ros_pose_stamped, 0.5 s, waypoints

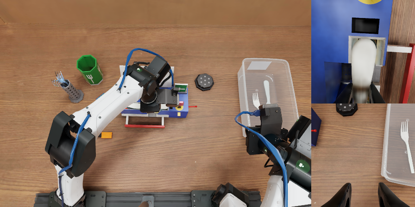R 209 -318 213, 57 5 -82, 9 -100 0, 29. L 335 -20 91, 3 -15 -99, -100 1 -4, 18. Camera 53 -32 861, 35 1 -94, -1 -100 -1
right_pose: {position: {x: 0.2088, y: -0.3180, z: 0.2127}, orientation: {x: -0.954, y: -0.041, z: -0.297, w: 0.012}}
right_gripper: {position: 0.0292}
left_pose: {position: {x: 0.3347, y: -0.0204, z: 0.0905}, orientation: {x: 0.702, y: -0.708, z: 0.067, w: 0.042}}
left_gripper: {position: 0.0178}

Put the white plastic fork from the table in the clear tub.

right_pose: {position: {x: 0.2088, y: -0.3180, z: 0.2127}, orientation: {x: -0.954, y: -0.041, z: -0.297, w: 0.013}}
right_gripper: {position: 0.0299}
left_pose: {position: {x: 0.3350, y: -0.0186, z: 0.0754}, orientation: {x: 0.700, y: -0.711, z: 0.049, w: 0.046}}
left_gripper: {position: 0.0107}
